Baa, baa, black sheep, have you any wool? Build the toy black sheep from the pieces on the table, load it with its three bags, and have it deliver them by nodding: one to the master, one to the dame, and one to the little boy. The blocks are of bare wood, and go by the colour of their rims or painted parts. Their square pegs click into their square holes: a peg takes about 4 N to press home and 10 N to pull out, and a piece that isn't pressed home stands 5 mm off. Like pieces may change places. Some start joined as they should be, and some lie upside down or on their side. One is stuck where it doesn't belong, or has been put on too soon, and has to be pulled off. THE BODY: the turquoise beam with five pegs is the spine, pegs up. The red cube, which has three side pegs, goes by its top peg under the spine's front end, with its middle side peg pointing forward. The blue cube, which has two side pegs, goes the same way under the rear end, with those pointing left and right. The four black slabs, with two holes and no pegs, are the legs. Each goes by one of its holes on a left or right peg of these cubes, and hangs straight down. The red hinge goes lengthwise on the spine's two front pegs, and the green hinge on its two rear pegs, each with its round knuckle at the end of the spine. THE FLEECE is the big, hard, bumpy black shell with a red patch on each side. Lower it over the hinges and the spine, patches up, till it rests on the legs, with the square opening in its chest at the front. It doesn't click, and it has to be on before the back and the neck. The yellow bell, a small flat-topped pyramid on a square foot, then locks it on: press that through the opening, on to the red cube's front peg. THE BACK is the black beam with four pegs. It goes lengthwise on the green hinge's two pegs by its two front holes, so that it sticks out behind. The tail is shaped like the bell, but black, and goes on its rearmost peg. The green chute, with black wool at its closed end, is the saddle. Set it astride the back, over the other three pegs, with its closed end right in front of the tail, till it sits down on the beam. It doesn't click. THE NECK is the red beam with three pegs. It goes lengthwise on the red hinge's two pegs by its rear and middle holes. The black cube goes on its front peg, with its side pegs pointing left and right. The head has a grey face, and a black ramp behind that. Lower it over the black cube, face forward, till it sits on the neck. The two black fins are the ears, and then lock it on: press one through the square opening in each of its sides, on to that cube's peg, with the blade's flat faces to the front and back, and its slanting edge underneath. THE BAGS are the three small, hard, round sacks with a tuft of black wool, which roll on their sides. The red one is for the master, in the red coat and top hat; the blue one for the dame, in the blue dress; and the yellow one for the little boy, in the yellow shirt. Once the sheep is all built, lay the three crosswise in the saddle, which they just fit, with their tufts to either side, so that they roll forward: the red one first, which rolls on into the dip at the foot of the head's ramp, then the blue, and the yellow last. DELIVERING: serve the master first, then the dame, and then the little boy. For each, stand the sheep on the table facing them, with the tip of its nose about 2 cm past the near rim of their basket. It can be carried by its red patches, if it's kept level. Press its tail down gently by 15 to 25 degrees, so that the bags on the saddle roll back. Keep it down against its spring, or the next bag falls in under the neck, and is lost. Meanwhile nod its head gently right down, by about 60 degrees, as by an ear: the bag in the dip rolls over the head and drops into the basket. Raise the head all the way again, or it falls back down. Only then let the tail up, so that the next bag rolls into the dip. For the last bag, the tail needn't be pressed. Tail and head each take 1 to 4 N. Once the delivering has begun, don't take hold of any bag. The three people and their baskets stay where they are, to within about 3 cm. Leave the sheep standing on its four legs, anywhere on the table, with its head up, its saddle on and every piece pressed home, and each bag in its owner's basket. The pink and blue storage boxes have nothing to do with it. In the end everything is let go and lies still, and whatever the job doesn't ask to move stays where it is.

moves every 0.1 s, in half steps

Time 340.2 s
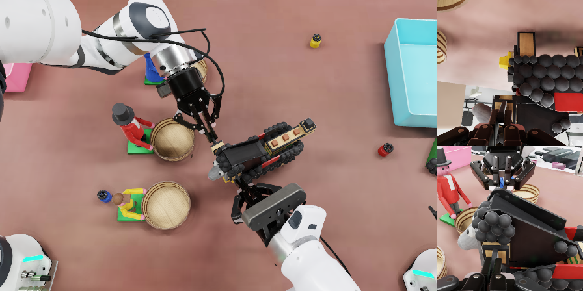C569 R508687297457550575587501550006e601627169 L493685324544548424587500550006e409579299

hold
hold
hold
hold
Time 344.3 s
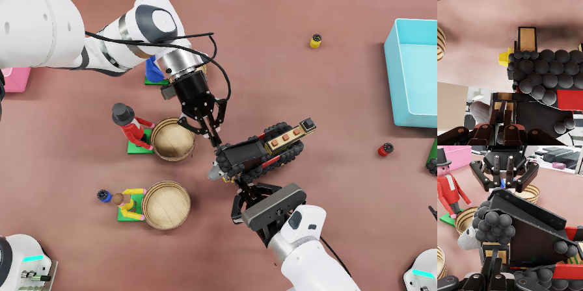C569 R508687297457550575587501550006e601627169 L495684321541550424588501548006e410578297

hold
L502498497
hold
L502500497
L503500495
L504500493
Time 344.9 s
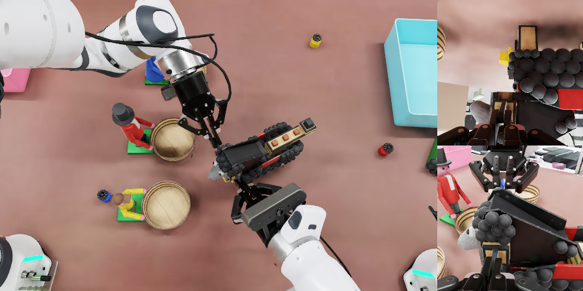C569 R508687297457550575587501550006e601627169 L495684320541550424588501548006e410578297

R499498502 L506500494
R499498504 L507498490
R498498506 L509498487
R497498508 L510498485498502499495
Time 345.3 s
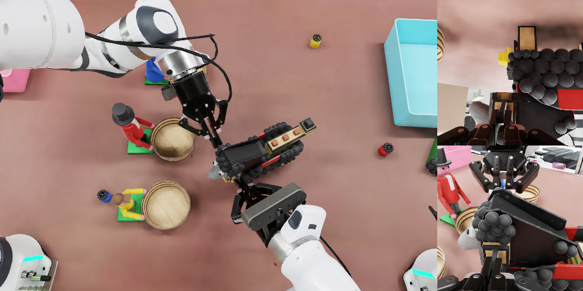C569 R508687297457550575587501550006e601627169 L496684320541551424588500548006e410578296

R496498509 L509498482
R498496511 L510498481
R497496512 L508498481
R497496515503502499495 L509498479498502499495
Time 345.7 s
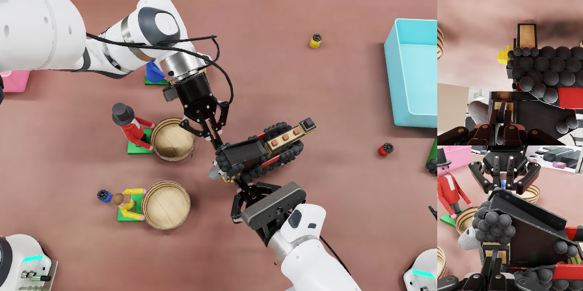C569 R507687297457550575587501550006e601627169 L496684319540551424588500547006e411578296

R496496517 L512498479499504497495
R495496518 L514498476497506498495
R494496520 L515498474495508497495
R495494523 L517500471489506498495
R493494524 L517500468487506498495
R492494526 L519500464486502500495
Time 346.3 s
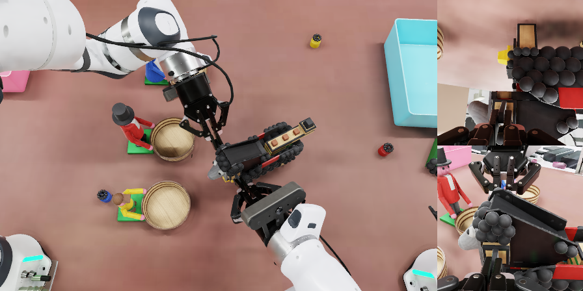C569 R507687297457551575587501550006e601627169 L496684319540552424588500547006e411577296

R493494529 L519500460484500502495
R492494531504504501495 L520500458486500503495
R492492531504504501495e471504512 L522498457489500502495
R492492533504504501495 L522498457493502500495
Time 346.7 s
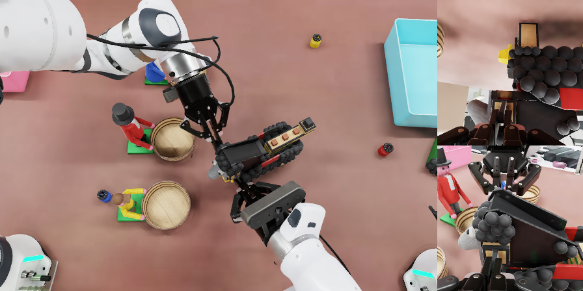C569 R507686298457551574587501550006e601627169 L496684318540551424588502548006e411577296

R491492535504504501495 L524496453496504499495
R490492537504506501495 L526496450497508498495
R491492539504506501495 L527496448498510496495
R490490541506506502495 L529498445494512494495
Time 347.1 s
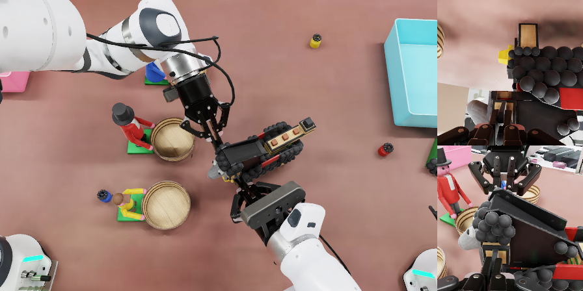C569 R507686298457551574587501550006e601627169 L497684318540552424588502547006e411577295

R488490543506506502495 L531498442492514490495
R489490546506506502495 L531498439488512489495
R488490547506506502495 L533500436484510487495
R488490547506506502495e455504521 L533500436486510488495
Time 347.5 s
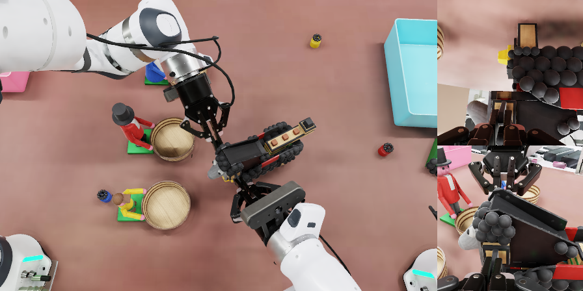C569 R507686298457551574587501550006e601627169 L497684318539552425588501547006e411577295

R488490547506506502495e455504521 L533498436486510488495
R488490547506506502495 L533498436485510490495
R488490547506506502495 L533498436485508490495
R500500500500500500495 L500500500500500500495
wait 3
R501500498 L499500502
R502500497 L498500503
R503500495 L497500505
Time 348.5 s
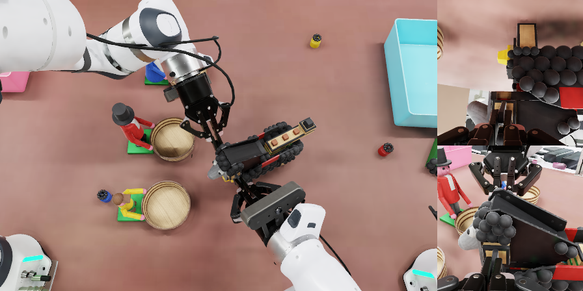C569 R507686298457550575587500550006e601626169 L497684318539552425589500547006e411577295

R502502494 L497502505
R502502494 L496502507
R501502496 L496502507
R501502496 L496502507
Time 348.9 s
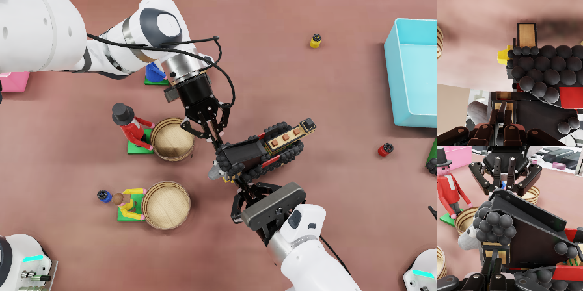C569 R507686297457550575587500550006e601625169 L497684318539552424589500546006e411577295

R501502496 L494502508
R501502496 L494502508
R501502496 L494502508
R501502496 L494502508
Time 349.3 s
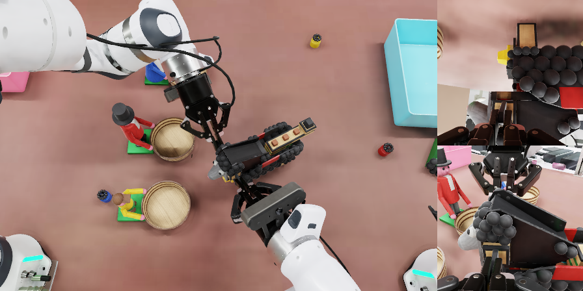C569 R508686297457550575587500550006e600624170 L497684318539552425589500546006e411577295

R501502496 L496502507
R501502496 L496502507
R501504496 L496502507
R501504496 L496502507
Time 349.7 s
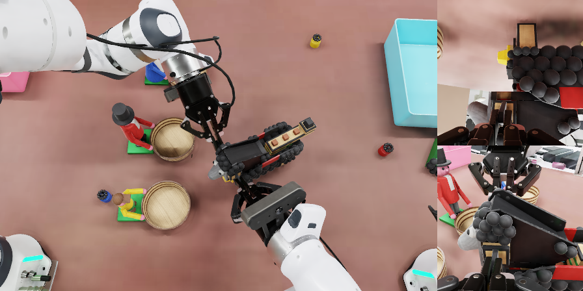C569 R508686297457551575587501550006e600623170 L497684318539552425589500546006e411577295

R501504496 L496502507
R501504496 L496502507
R501502498 L499500502
R501500503 L502500497
R501500503500500500514 L501500498500500500514
R499500502500500500514 L501500498500500500514
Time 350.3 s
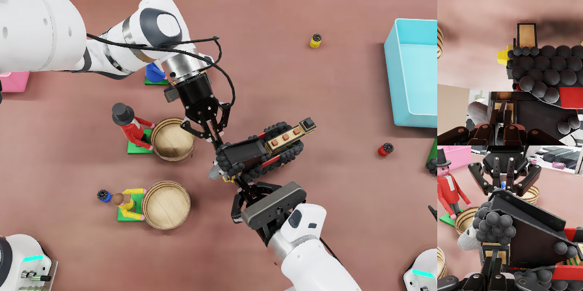C569 R508686298457550575587501550011e600623170 L497684318539553425589500546012e411577295

R499500502500500500514 L501500498500500500514
R500504500 L503500495
R499512497 L506498492
R499514497495498497500 L506498492
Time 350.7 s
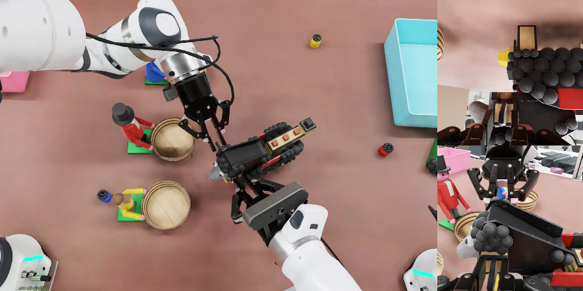C569 R508684298457548576587501549020e600623170 L496684319540553425588501547020e411577295

R499514497495498497500 L506498492
R499512497 L504498493
R498508499 L503498495
hold
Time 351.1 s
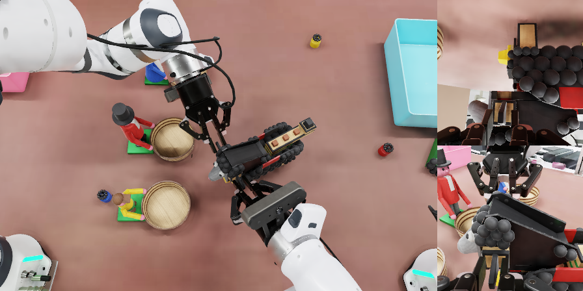C569 R508686297457551575587501550020e600623170 L497684318539553424589500546020e411577295

hold
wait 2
R505494496 L497494508
R509488489 L494490513
R519478472 L486480529
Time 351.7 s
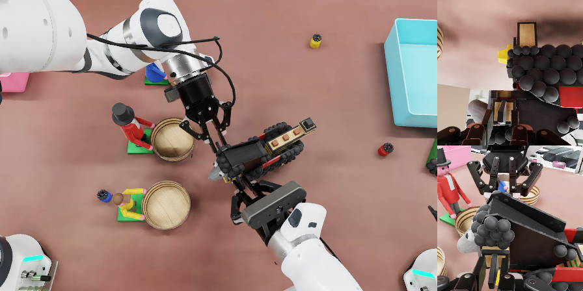C569 R508686297457551575587501550020e600621170 L497684318539553425589500546020e410577295

R528468454 L477470545
R546462452491506499500 L475446546
R550470454483508501500 L480450534
R571472458467514500500 L485434526
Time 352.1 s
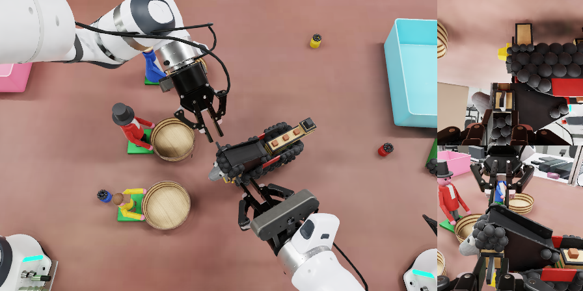C569 R513679294458547577588499548020e603608174 L494678323541553426588499547020e408575295

R570484491460516500500 L491442513
R567490525455516499500e498284662 L495450504
R560496554455516499500e503342636 L497458501
R540496545469510499500 L494474501
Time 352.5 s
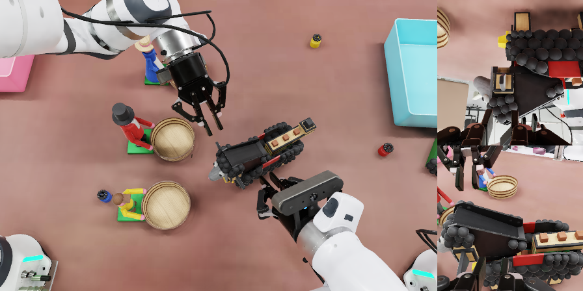C569 R523677298465561571591507540020e603581191 L494671324541553426588499547020e406573294

R534502546476508501540 L494486501
R530504549478508500540 L494494501
R534502561478508500540e501454563 L494496501
R524498547486506500537e502458559 L494496501
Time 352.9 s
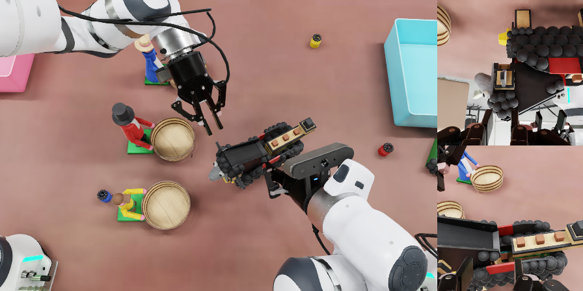C569 R530677307468569565593510535053e603573199 L494670323540553425588499547020e406572293

R533502548480510501524 L495498504
R538504547479512503511 L498498506
R543502555475514505500e531396725 L500500507
R528498540481510504500e528408708 L502502504
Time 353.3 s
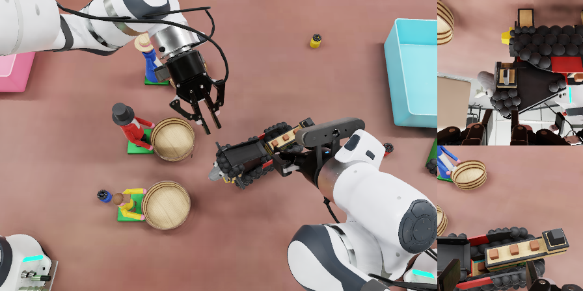C569 R537676317473575561595511529071e605568206 L493669324540553425588500547020e406572294

R537502534479512506500e546402746 L503504502
R551514529472512506500e553406763 L503506502
R566520534470514506500e554414773 L503506502
R559522527471512507500e538426761 L502506501
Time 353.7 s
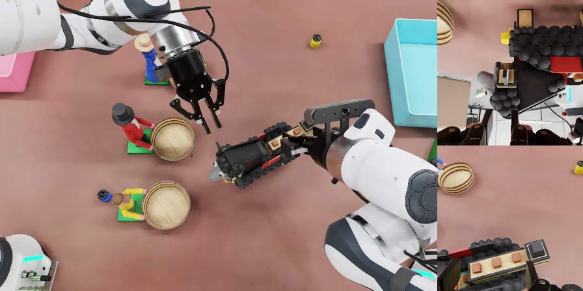C569 R542674323476578558596512524071e611562213 L494669324539553425589500547020e406573294

R573524531467514507500e535436763 L503504499
R582524535464516507500e526448765
R593522540462518506500e520460763
R578520535470516506500e501472741
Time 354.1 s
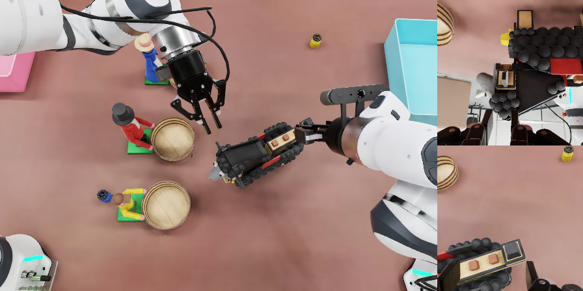C569 R550675327478584550597515519071e622557225 L494670324539552424589501546020e406573294

R588518537468516505500e486482731
R595518541468518505500e468492721
R597512545469518503500e449500711
R563502535481510504500e430504693
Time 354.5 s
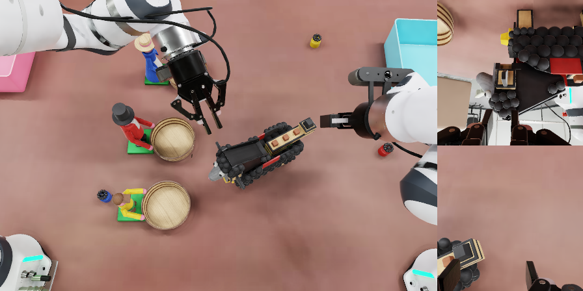C569 R567679332482591537598516507071e634554235 L494670324539552424589500546020e406573294

R547490531491510503500e418508686
R515480524493506507500e411508686
R528476530491508506500e424512702
R544470539487508506500e440516722
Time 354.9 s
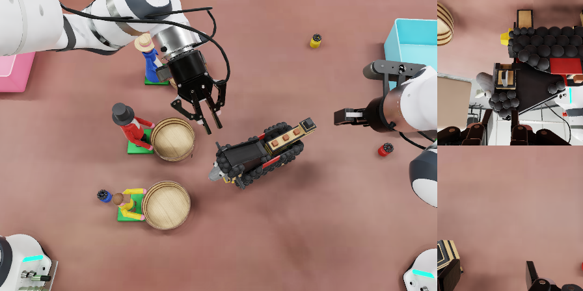C569 R575682333484594529599517501071e640554238 L494670324539552424589500546020e406573294

R534466539492508504500e435516718
R543462543492508504500e442522728
R551462543492510504500e455528741
R567462544488510504500e445528739
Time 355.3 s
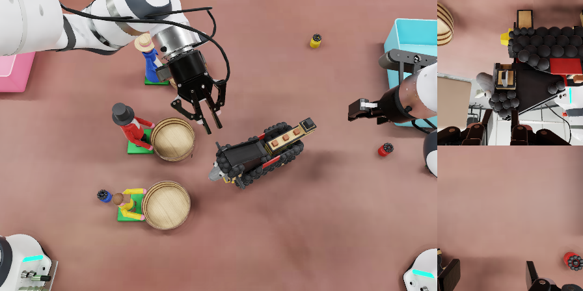C569 R585683335485597520598517493071e646555241 L494670324539553424589501546020e406573294

R549460542495508504500e432526733
R553466543501508506500e433526732
R527466535506508506500e425524733
R516468530507506507500e422522734
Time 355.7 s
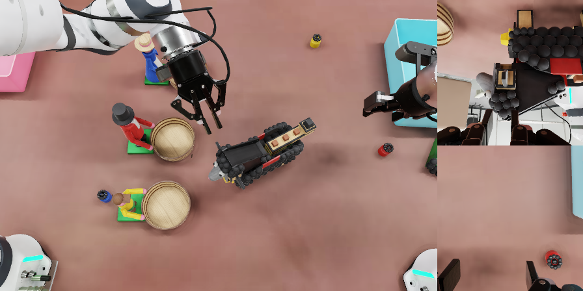C569 R593683338485598515598516489071e650555242 L494670324539553424589501546020e406573294

R503466528508504506500e419522734
R497464527510502507500e417522733
R495464526510502507500e417522733
R495464526510502507500e417522733
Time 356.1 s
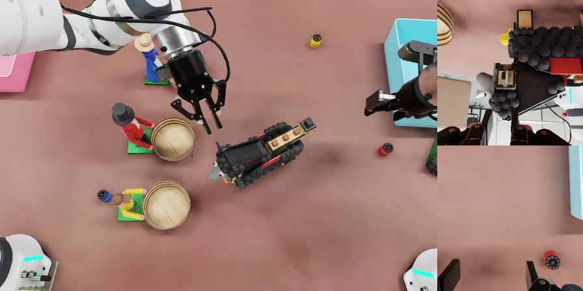C569 R593683338485598516598517489071e650555241 L494670324539553424589501546020e406573294

R495466523508502506500e416522735
R495474518507502504500e411520739
R495486511e407520745
R497496505e403518752
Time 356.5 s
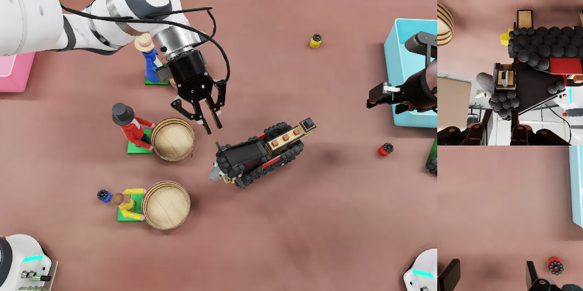C569 R593678341482597519597520488071e652556239 L494670324539553424589501546020e406573294

R498504503e402518757
R499506502e401518758
R501506503e403518759
R502506501e403518759
R502506501e403518759
R502506501e403518759
R502506501e403518759
R502506501e403518759
R501506503e403518759
R501506503e404518758
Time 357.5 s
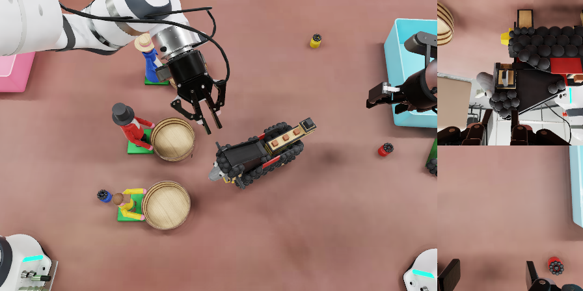C569 R593679341483597519597520488071e651556239 L494670324539552424589501546020e406573294

R499504502e405518756
Re406518754
Re409520754
Re410520752
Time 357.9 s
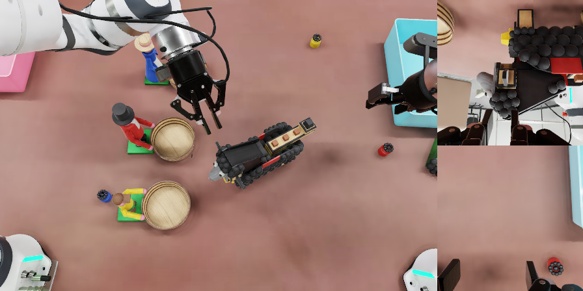C569 R593679341483597519597520488071e651556239 L494670324539552424589501546020e406573294

Re410520752
Re410520752
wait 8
R516504498498502499500
R528510494499506497500
R555520496496510495500
R579530497496514492500
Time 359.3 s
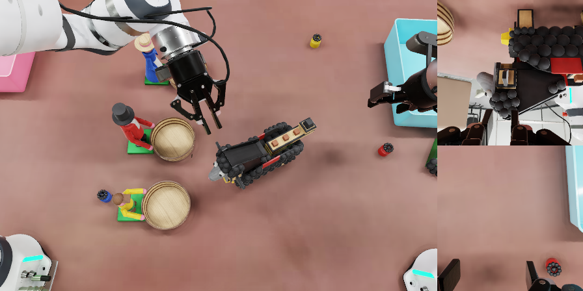C569 R595680342483597519597520486071e651556239 L494670324539552424589501546020e406573294

R580532495496514492500
R588538494495514489500
R594540493496512488500
R598540490496512488500
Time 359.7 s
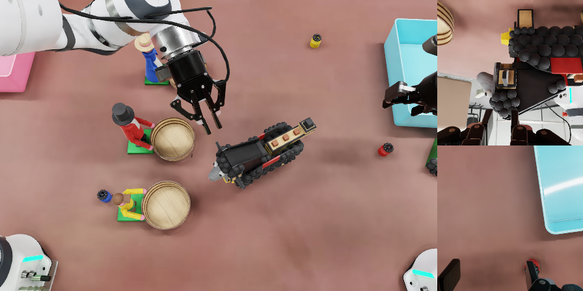C569 R607684342488598518596516477071e650555239 L494670324539552424589501546020e406573294

R603542486496514488500
R603542482496514488500
R597540480498514489500
R598540476498514489500
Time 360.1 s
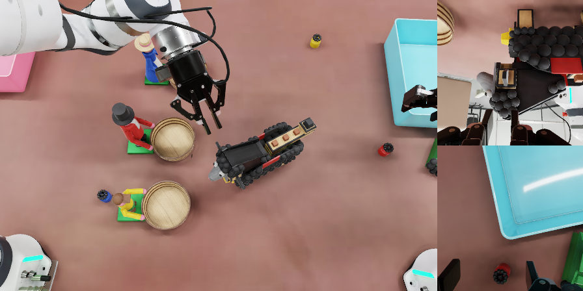C569 R621689341493599515594511469071e648555240 L494670324539552424589501546020e406573294

R597540473498514489500
R594540471498514489500
R591540467497514491500
R591540464497514491500
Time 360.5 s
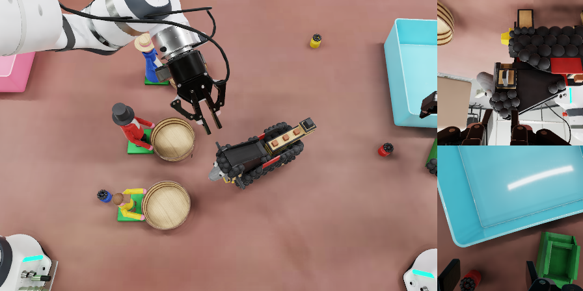C569 R634693338498599513592507462071e647555240 L494670324539552424589501546020e406573294

R586538464498514492500
R560528470500510493500
R551526469500508493500
R543524468500506493500
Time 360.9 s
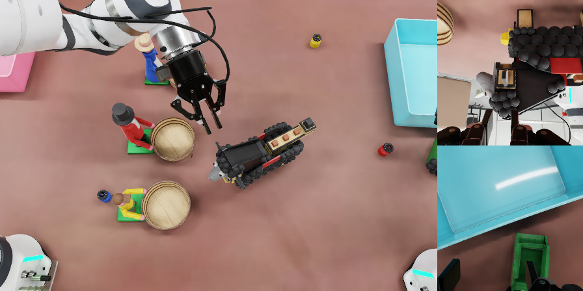C569 R644697335502599512590503457071e646555241 L494670324539552425589500546020e406573294

R541524467499508494500
R538522468501508496500
R533520472501506496500
R525518476501504496500
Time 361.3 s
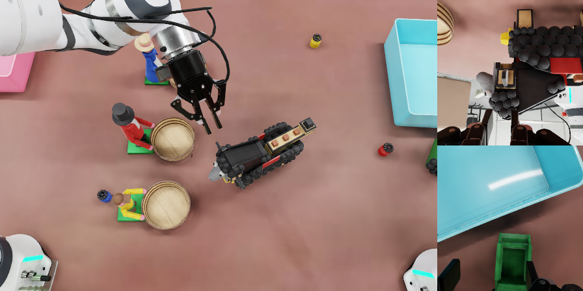C569 R649699333504599511589501454071e646555241 L494670324539552425589500546020e406573294

R519516479
R518516481501504496500
R518516481
R520516480
